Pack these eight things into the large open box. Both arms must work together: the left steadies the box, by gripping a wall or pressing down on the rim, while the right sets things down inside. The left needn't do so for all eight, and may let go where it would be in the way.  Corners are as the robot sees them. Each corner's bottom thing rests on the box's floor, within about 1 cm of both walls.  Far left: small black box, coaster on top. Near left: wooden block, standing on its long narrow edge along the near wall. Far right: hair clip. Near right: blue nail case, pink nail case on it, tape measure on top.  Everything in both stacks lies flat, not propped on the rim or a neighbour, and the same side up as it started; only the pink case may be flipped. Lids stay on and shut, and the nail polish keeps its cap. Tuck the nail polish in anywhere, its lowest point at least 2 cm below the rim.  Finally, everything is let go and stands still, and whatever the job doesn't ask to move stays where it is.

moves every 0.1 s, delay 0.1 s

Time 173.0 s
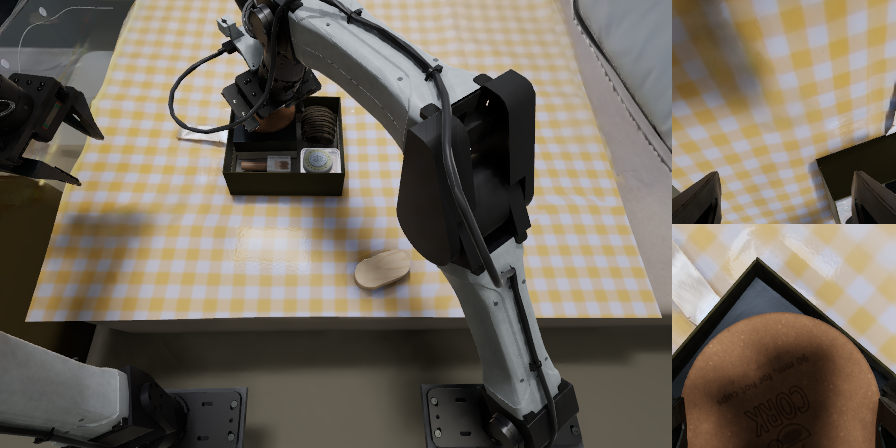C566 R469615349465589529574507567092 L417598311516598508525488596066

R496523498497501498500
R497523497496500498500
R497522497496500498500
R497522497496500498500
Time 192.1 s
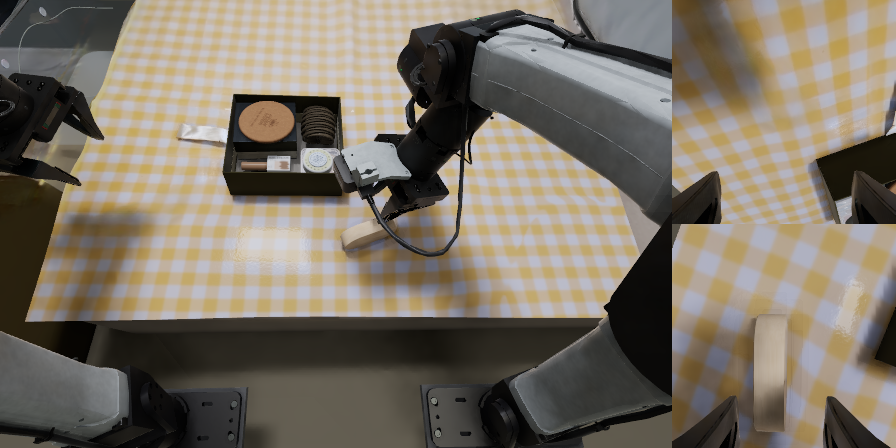C566 R513614301459589481462502592044 L417598311516598508525488596066

R499506499501500501500
R499511497502500502500
R499515495502501502500
R499516495503501502500
R498511498504501503500
R497507500506501503500
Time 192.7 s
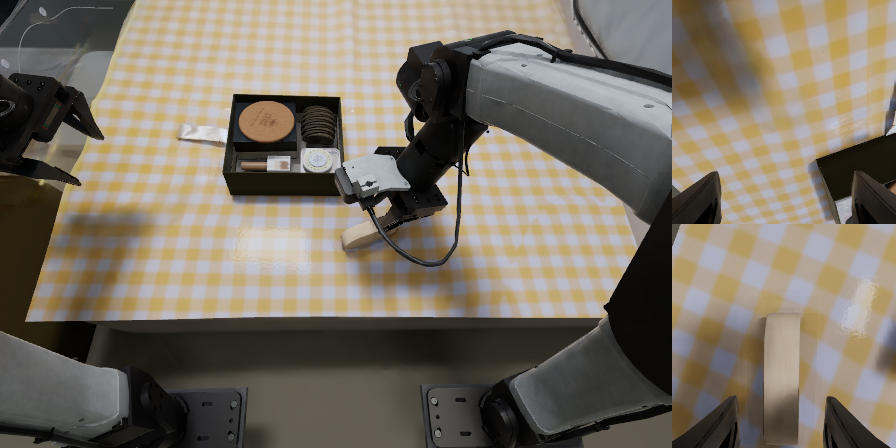C566 R513620299460589480462504592044 L417598311516598508525488596066

R497506500506501503500
R497505499506501503500
R497503500507501503500
R497500500507501503500
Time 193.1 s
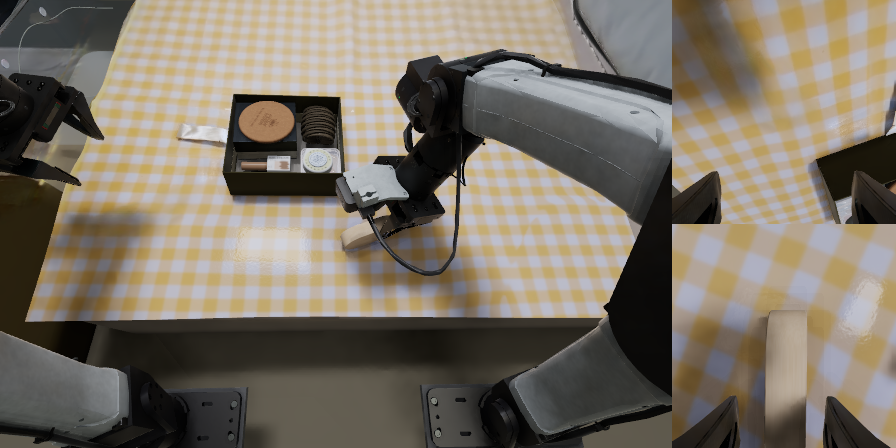C566 R513623298459589480462503592044 L417598311516598508525488596066

R497497501506501503500
R496495502505501503500
R497495502505501503500
R497495501504501503500
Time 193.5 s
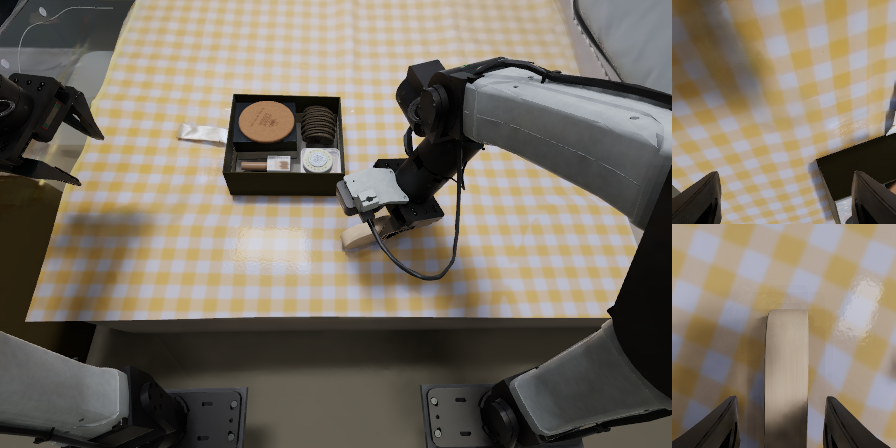C566 R513624298459589482461501592044 L417598311516598508525488596066

R497495501504501503500
R497495500504501502500
R498497500
hold
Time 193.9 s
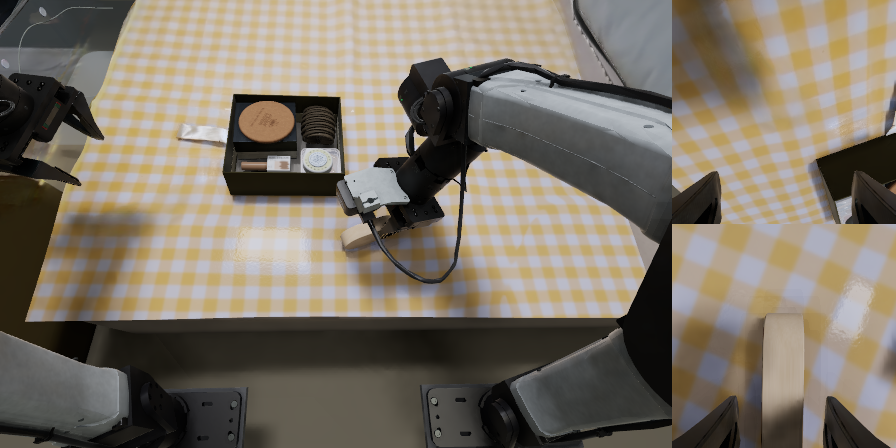C566 R513622298457589485462497592044 L417598311516598508525488596066

hold
hold
hold
hold
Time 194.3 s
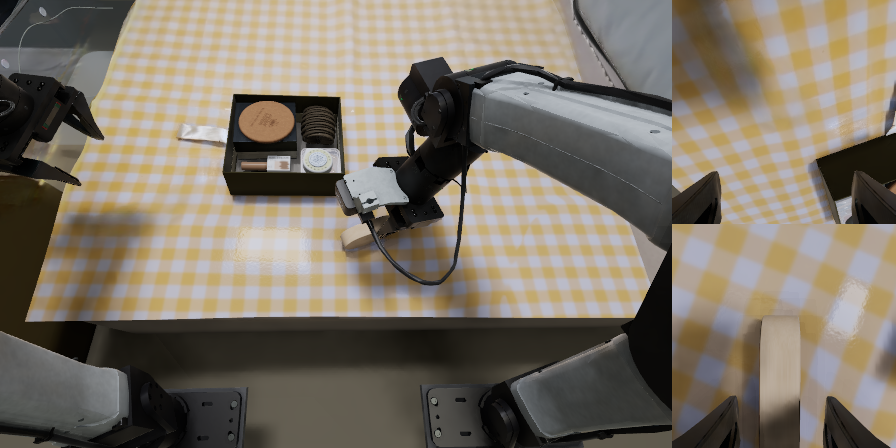C566 R512622298456589486462496593044 L417598311516598508525488596066

R499505499
R498508498
R497510498499500499500
R497509500
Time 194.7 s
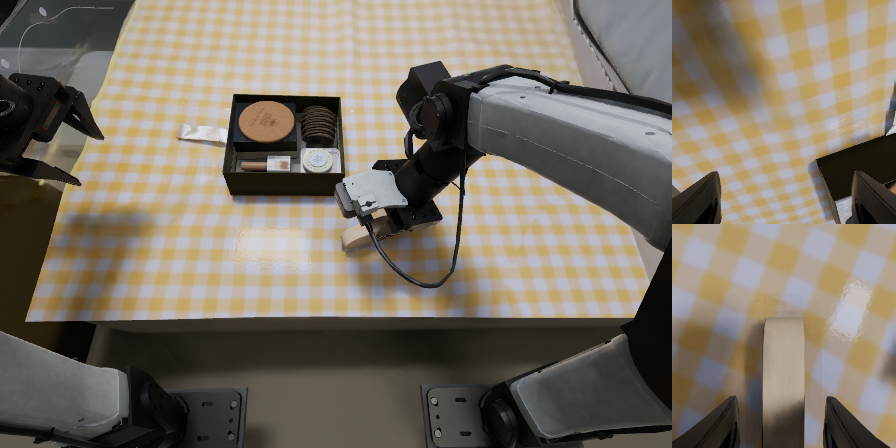C566 R512624297457589485462497593044 L417598311516598508525488596066

R497509501
R498512501
R499514500
R499512501
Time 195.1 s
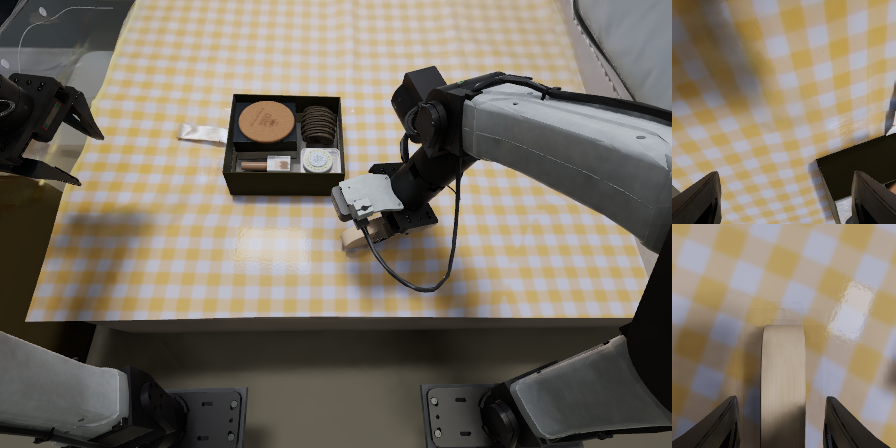C566 R511625297456589486462496593044 L417598311516598508525488596066

R500510501
R500509501
R501509500
R501509499497501499500
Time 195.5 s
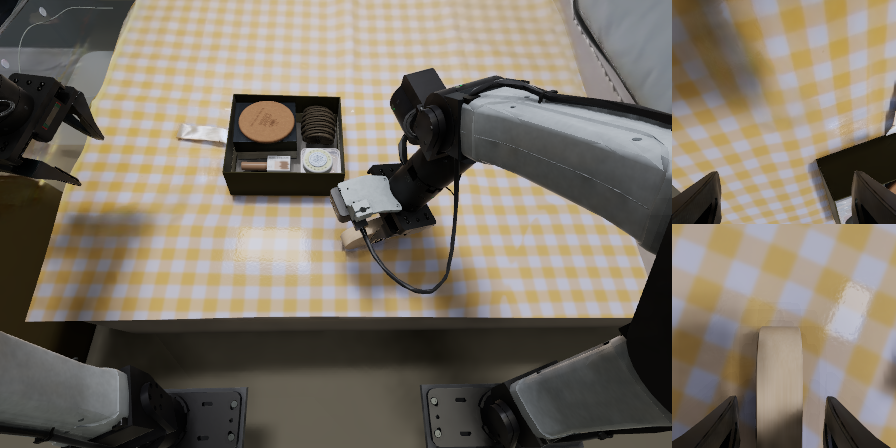C566 R511625298456589487463495593044 L417598311516598508525488596066

R501509499497501499500
R502508499497500499500
R501506500
R501502500
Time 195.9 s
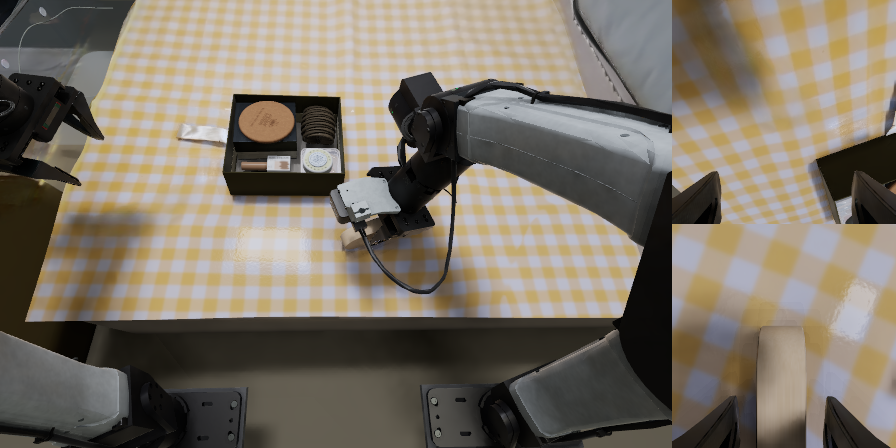C566 R511628297457589485463498593044 L417598311516598508525488596066

hold
hold
hold
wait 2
R500499501500500500467
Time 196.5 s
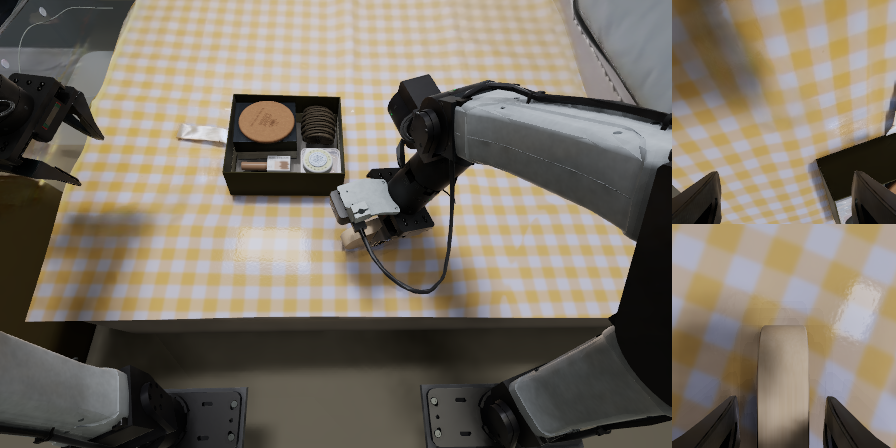C566 R511628297457589485463498593044 L417598311516598508525488596066

R500499501500500500467
R500499501500500500483
R500499500500500500491
R500499500500500500491
